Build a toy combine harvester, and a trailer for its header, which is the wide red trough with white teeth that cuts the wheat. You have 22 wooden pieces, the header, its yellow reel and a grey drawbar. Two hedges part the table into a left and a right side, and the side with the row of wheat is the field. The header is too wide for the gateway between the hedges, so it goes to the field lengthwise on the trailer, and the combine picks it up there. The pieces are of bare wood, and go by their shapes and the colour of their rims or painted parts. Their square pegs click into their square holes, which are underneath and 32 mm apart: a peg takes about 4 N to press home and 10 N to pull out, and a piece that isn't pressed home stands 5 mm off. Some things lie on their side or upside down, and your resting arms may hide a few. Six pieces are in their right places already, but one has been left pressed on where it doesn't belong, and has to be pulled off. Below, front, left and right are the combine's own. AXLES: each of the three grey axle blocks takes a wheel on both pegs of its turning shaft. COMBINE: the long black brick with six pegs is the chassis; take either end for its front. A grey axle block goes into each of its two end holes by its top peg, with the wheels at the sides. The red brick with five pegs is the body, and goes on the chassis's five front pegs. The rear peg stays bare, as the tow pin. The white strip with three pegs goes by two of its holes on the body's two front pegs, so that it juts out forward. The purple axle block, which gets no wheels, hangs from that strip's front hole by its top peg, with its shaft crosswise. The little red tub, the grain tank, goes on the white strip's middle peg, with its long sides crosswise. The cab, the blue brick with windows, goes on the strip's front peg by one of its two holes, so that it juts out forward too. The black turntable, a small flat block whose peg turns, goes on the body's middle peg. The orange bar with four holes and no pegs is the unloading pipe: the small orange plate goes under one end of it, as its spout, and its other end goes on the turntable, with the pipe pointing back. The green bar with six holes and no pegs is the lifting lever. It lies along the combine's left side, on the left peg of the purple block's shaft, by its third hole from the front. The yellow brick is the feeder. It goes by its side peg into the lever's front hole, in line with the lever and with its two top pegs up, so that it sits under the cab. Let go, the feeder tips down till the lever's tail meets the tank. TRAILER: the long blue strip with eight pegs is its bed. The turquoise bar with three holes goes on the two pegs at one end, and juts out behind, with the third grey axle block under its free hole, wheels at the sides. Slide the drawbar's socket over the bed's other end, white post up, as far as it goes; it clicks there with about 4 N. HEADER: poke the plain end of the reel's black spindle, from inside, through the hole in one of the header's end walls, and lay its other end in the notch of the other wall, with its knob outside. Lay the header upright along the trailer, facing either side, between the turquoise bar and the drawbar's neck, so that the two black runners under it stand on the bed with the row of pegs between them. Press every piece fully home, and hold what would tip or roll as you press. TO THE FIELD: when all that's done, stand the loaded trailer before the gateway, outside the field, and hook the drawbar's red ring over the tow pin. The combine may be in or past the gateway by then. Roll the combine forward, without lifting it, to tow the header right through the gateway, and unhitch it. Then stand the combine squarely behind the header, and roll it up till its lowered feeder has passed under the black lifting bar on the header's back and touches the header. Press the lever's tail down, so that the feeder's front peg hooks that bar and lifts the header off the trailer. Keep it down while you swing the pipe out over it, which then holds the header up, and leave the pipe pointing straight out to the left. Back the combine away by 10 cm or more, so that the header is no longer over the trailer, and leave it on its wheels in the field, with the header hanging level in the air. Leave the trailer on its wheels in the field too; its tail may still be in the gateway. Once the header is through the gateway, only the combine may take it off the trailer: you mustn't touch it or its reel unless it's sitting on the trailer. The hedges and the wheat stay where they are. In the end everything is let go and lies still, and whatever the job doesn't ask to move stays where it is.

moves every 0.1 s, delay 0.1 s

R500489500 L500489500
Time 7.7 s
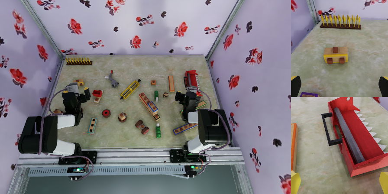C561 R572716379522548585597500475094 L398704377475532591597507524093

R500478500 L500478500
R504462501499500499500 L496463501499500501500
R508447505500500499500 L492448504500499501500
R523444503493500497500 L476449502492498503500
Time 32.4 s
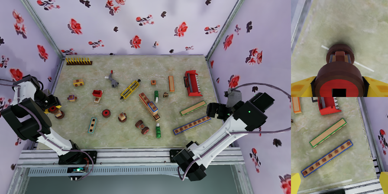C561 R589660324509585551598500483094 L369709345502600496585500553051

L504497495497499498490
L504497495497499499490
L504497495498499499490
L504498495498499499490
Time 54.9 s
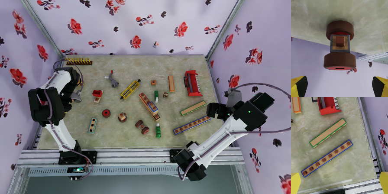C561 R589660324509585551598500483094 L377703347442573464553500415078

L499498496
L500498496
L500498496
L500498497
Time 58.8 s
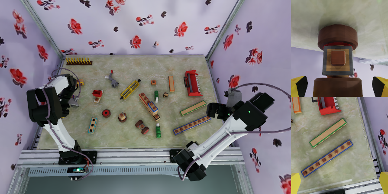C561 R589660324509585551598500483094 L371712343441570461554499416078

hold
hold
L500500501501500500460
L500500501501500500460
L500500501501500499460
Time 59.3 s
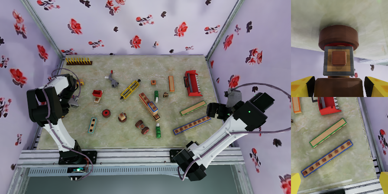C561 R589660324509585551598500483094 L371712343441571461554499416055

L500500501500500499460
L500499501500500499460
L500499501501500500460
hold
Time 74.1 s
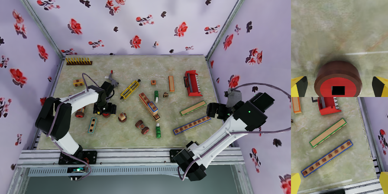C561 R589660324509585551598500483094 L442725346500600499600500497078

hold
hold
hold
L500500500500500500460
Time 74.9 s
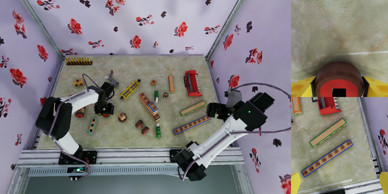C561 R589660324509585551598500483094 L442725346500600498600500497051

L500500500500500500460
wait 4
L500493500
L500486500
L504472499500504500490
L508459499500508500490
L517453500501515499490
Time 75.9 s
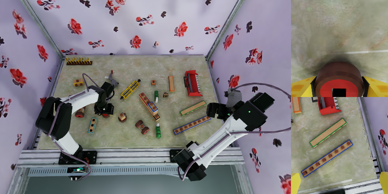C561 R589660324509585551598500483094 L442724345499600497600501496051

L522453498502521499490
L523459493501525499490
L522463490500527500490
L521467490500528500490
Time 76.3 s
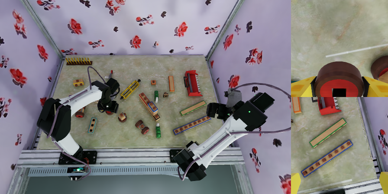C561 R589660324509585551598500483094 L450714346499600498598500478051

L522469490500528500490
L522473490500528500490
L522477489500528500490
L513484492499521500490
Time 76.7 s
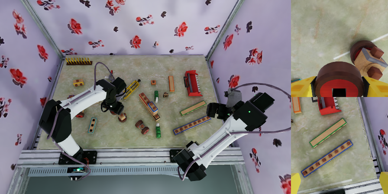C561 R589660324509585551598500483094 L460707343500600500587500451051

L512488492499519501490
L511490493498518501490
L514490493499518500490
L511490495499515500490
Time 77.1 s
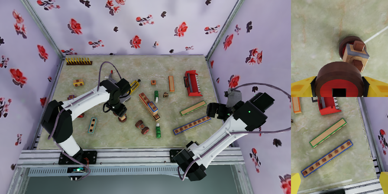C561 R589660324509585551598500483094 L464705340499600500578500437051

L508493496499512500490
L507496497499510500490
L507498497499510500490
L508498497500510499490
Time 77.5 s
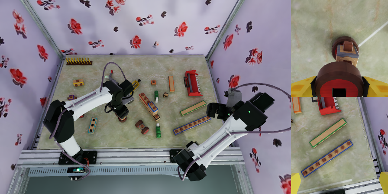C561 R589660324509585551598500483094 L465706339499600499573500431051

L508499498500510499490
L508499499500509499490
L507499500500507499490
L506498501501505498490
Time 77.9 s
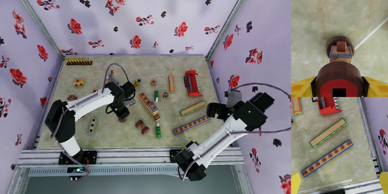C561 R589660324509585551598500483094 L467707338498600498568500426051

L505496502501504498490
L504496502501504498490
L504496502501504498490
L504496502501503498490
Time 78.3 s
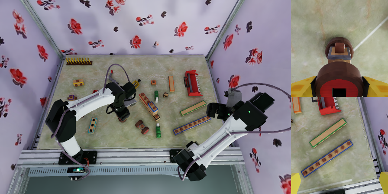C561 R589660324509585551598500483094 L467707338498600499567500426051

L503496502501503498490
L503496502501503498490
L503496501501503498490
L503496501500503499490
L503496501500503499490
L503496501500503499490
L502496501500503499490
L503496501500503499490
L503497501499503500490
L503498502498503502490
L503499503497503503490
L503497503496504503490
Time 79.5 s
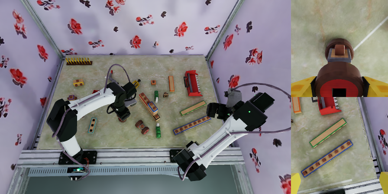C561 R589660324509585551598500483094 L468709338497600497567500426051

L501494501497503502490
L500492500498503501490
L499491499498503501490
L500491500499503500490
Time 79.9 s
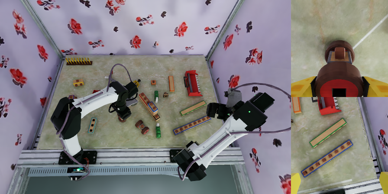C561 R589660324509585551598500483094 L468709339495600496567500425051

L500492500499503500490
L500492500499503500490
L500492500499503500490
L500492500499503500490
L500493500499503500490
L500492500
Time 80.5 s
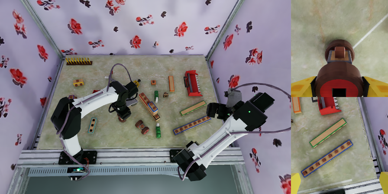C561 R589660324509585551598500483094 L468709339494600495566500425051

L500494500
L500495500
L500495500
L500495500
L500495500
L500495500
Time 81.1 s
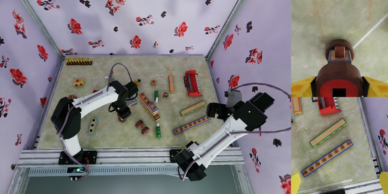C561 R589660324509585551598500483094 L468708339494600495566500424051

L500496500
L499498499
L499498499
L500498499
L500498499
L500498499
L500498499
L499498499
L500498499
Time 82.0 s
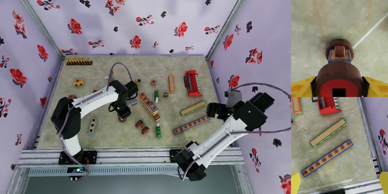C561 R589660324509585551598500483094 L468708339494600495565500424051

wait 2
L500500500
L501502500
L501504500
L501506500
L500506500
L500507500
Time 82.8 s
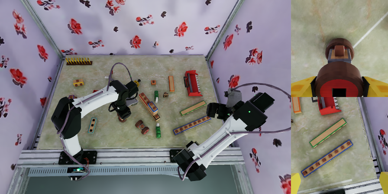C561 R589660324509585551598500483094 L468708339494600495565500424051

L499507499
L498507497499500500490
L497507497
L496507496
L496506495
L496506496
L497504497
L497504497
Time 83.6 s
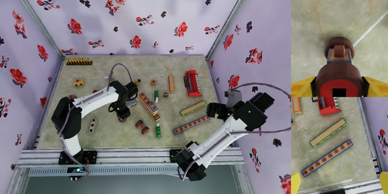C561 R589660324509585551598500483094 L467709338493600494565500424051

L497503497
L497503497
L498503498502500498490
L498504498503500496490
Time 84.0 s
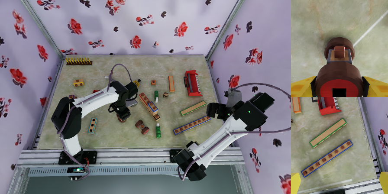C561 R589660324509585551598500483094 L467709338493600494565500424051

L498503498504500495490
L498503498505500494490
L499503499505500494490
L500503500505500494490
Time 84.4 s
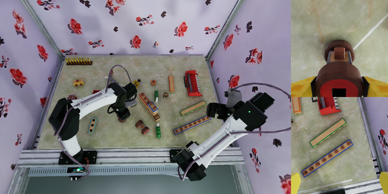C561 R589660324509585551598500483094 L467710338496600497565500424051

L500503500503500496490
L500502500502500498490
hold
L500502500
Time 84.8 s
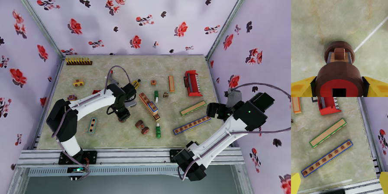C561 R589660324509585551598500483094 L467710338498600499564500424051

hold
hold
L500502500
hold
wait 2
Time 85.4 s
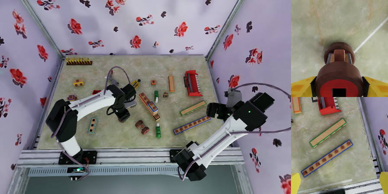C561 R589660324509585551598500483094 L467711338499600500564500424051

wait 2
L498503498499500501490
L497508496498500502490
L495512494496500504490
L493516492495500505490
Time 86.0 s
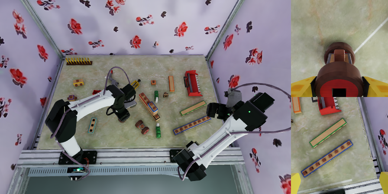C561 R589660324509585551598500483094 L467711338499600500564501424051

L492518491494500506490
L491521489493500506490
L490521489493500506490
L491521489493500507490
L491520490493500507490
L491520490493500507490
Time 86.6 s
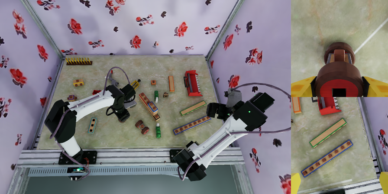C561 R589660324509585551598500483094 L467711338500600501564501424051

L493515493495500505490
L496509496496500503490
L498504498498500502490
L500500500499500501490
L500496500
L500493500
L500493500
L500493500
L500493500
L500493500
L501494500
L500497500
hold
